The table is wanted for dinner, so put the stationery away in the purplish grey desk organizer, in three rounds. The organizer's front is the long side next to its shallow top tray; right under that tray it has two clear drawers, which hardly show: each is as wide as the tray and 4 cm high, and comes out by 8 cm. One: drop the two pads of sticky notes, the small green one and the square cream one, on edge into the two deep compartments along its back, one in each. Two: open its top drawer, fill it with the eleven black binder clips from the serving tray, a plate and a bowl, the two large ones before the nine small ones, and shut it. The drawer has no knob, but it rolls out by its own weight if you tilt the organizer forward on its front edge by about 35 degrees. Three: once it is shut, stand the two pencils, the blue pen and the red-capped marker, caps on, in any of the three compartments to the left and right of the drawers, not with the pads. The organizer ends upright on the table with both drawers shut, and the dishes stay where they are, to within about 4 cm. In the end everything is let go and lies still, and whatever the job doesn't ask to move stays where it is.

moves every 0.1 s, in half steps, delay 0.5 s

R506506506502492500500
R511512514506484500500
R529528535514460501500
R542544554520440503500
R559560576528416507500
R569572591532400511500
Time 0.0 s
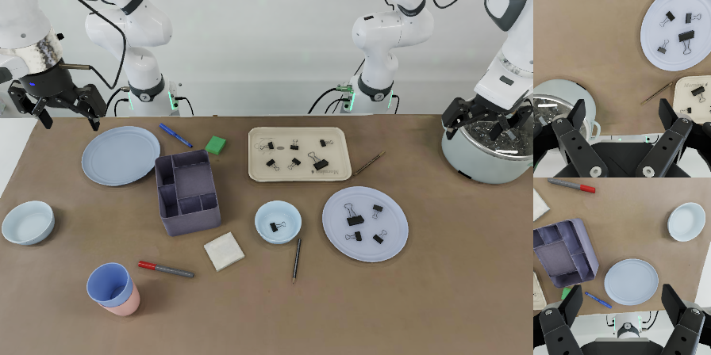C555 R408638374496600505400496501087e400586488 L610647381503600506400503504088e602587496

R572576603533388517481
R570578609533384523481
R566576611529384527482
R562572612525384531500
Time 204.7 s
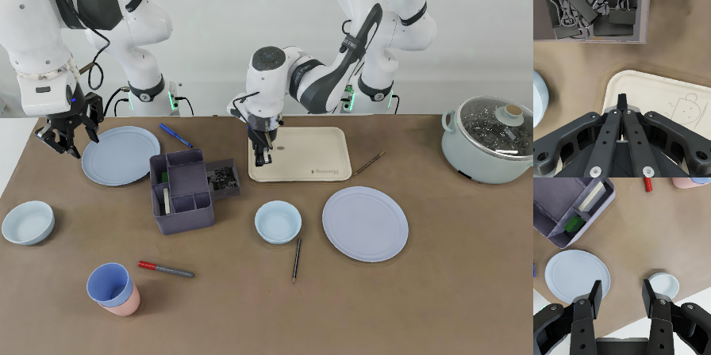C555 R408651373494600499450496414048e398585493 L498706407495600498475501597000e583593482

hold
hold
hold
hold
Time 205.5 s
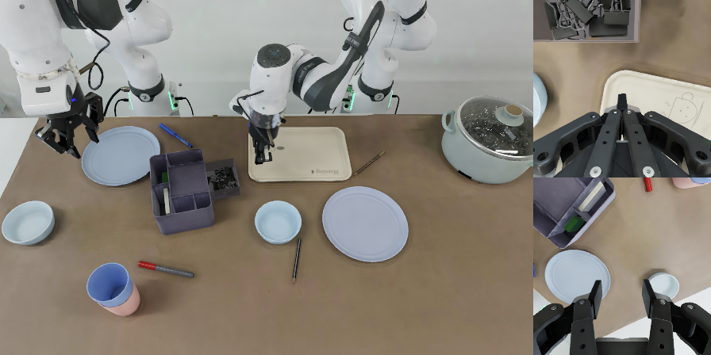C555 R408651373494600499450496414048e398585493 L498705408492600497476500597000e584592484

L453552432
L439552426
L427552427
L420540443
L422530455
L427520463502496494500
L433514465500496492500
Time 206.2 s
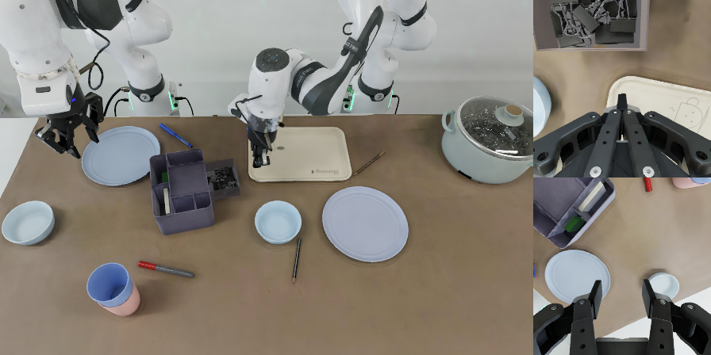C555 R408651373494600499450496414048e398585493 L496707404491600497477501597000e583594480

L435512465500496492500
L435514465498496492500
L439518466498496492500
L443520468498494492500
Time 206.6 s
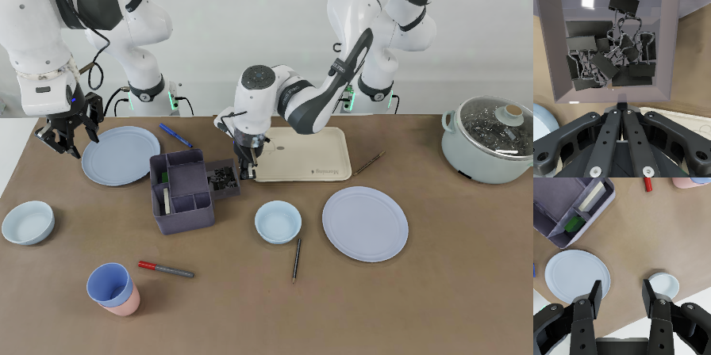C555 R408651373494600499450496414048e398585493 L486711398488599498478499598000e579600471

L453522468500494492500
L461522470500494492500
L467522471498494492500
L469522471498494492500
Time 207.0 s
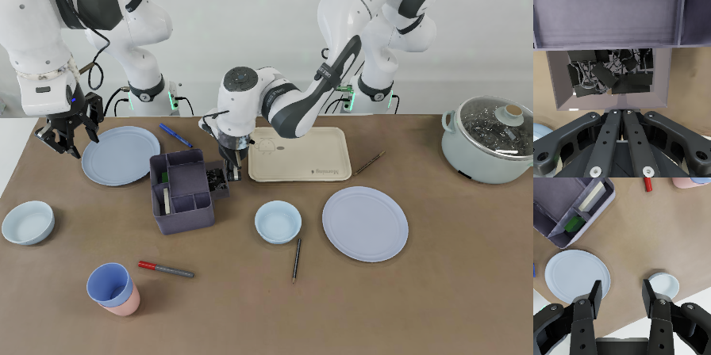C555 R408651373494600499450496414048e398585493 L478710396488599499479499598000e574605467

L473522473498494492500
L475520475498494490500
L483520477496494490500
L489520480496494490500
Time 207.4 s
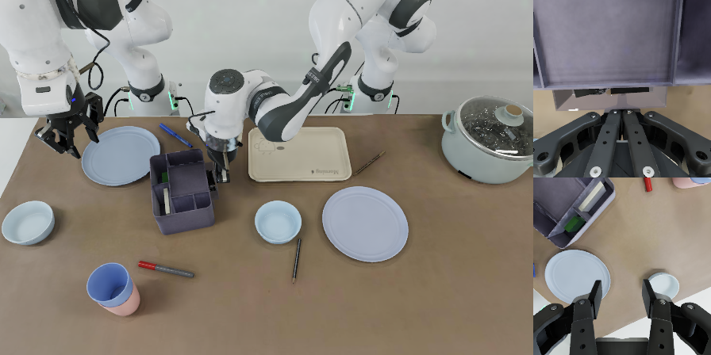C555 R408651373494600499450496414048e398585493 L471710395488599500479498598000e571609464

L493522480496494492500
L497522482496494492500
L499522482496494492500
L499522482496494492500
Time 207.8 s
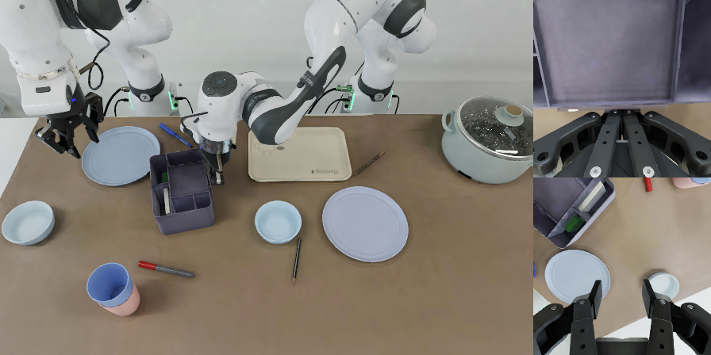C555 R408651373494600499450496414048e398585493 L468710394488599500479497598000e569611462

L495518486498494492500
L492512488500496496500
L494504492
L498498494
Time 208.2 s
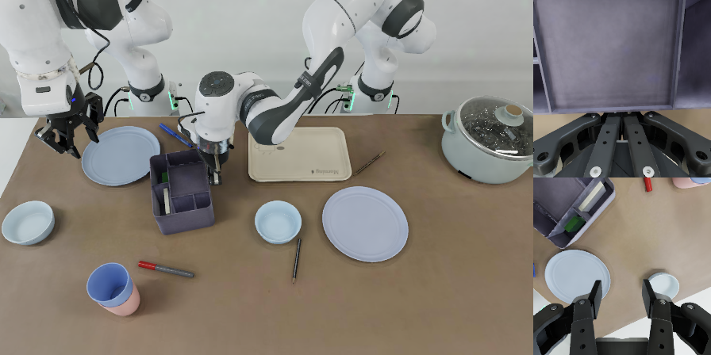C555 R408651373494600499450496414048e398585493 L467710393488599499479498598000e568612462

L500494498
L502494500
L502494502
L502496502
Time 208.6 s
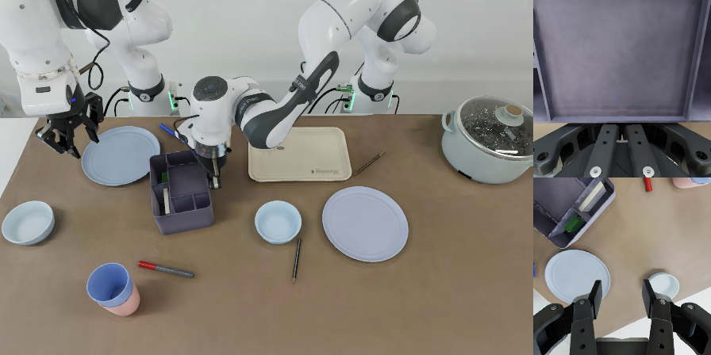C555 R408651373494600499450496414048e398585493 L467713392492600499477500597000e566615461

L502496504
L502496504
L502496504
L502496504
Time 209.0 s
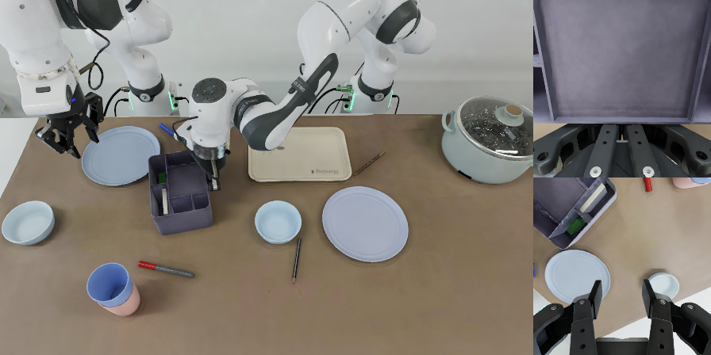C555 R408651373494600499450496414048e398585493 L466713391492600498476500597000e565615460

L502496504
L502496504
L502498504
L504498504
L504500502
L504500502
L504502502
L504502502
L520496507
L536490509
L552460512
